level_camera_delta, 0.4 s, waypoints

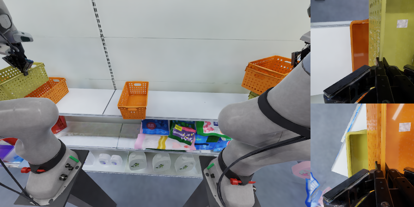R 676 313 561, -9 99 10, -46 -13 88, 6. L -711 352 628, -20 98 -4, -98 -20 8, 4. Camera 622, 0 68 74, 100 0 0

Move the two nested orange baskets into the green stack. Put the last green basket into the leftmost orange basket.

R522488497502502499495 L500500500500500500497
